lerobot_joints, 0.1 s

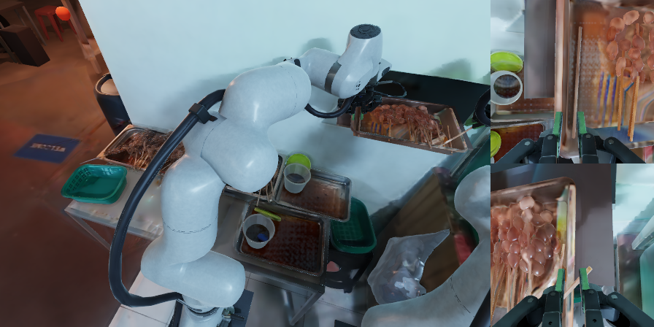R joints 2 14 -30 -89 38 116 -35, 686 -463 529, 48 27 -84, 4 -96 -29, 22. L joints -1 17 -32 -88 7 125 -34, 645 -96 511, 31 -25 -92, 2 -96 26, 22. Camera -154 82 1055, 63 19 -75, 29 -96 0
{"right_j1.pos": 2.0, "right_j2.pos": 13.7, "right_j3.pos": -30.0, "right_j4.pos": -89.1, "right_j5.pos": 38.2, "right_j6.pos": 116.4, "right_j7.pos": -35.0, "right_grip.pos": 24, "left_j1.pos": -0.7, "left_j2.pos": 16.7, "left_j3.pos": -31.7, "left_j4.pos": -87.9, "left_j5.pos": 6.7, "left_j6.pos": 125.4, "left_j7.pos": -33.8, "left_grip.pos": 24}

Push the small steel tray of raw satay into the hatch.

{"right_j1.pos": 6.3, "right_j2.pos": -8.4, "right_j3.pos": -29.0, "right_j4.pos": -112.9, "right_j5.pos": 27.0, "right_j6.pos": 123.1, "right_j7.pos": -29.1, "right_grip.pos": 11, "left_j1.pos": -1.1, "left_j2.pos": 7.2, "left_j3.pos": -33.9, "left_j4.pos": -98.0, "left_j5.pos": 2.4, "left_j6.pos": 126.5, "left_j7.pos": -36.0, "left_grip.pos": 10}
